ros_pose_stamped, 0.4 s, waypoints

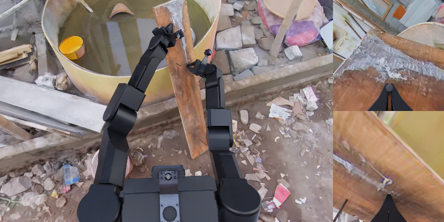R 701 -125 629, 60 64 -48, 7 -64 -77, 0. L 775 -33 840, 92 -39 -5, -26 -51 -82, 3. Camera -8 3 1603, 42 0 -91, -3 -100 -1
right_pose: {position: {x: 0.7005, y: -0.1252, z: 0.6288}, orientation: {x: -0.854, y: 0.102, z: -0.300, w: 0.413}}
right_gripper: {position: 0.0000}
left_pose: {position: {x: 0.7754, y: -0.0326, z: 0.8400}, orientation: {x: -0.563, y: 0.454, z: -0.663, w: 0.192}}
left_gripper: {position: 0.0031}

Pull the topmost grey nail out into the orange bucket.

right_pose: {position: {x: 0.7022, y: -0.1208, z: 0.6242}, orientation: {x: -0.856, y: 0.107, z: -0.294, w: 0.413}}
left_pose: {position: {x: 0.7277, y: -0.0684, z: 0.8777}, orientation: {x: -0.534, y: 0.458, z: -0.687, w: 0.182}}
left_gripper: {position: 0.0000}
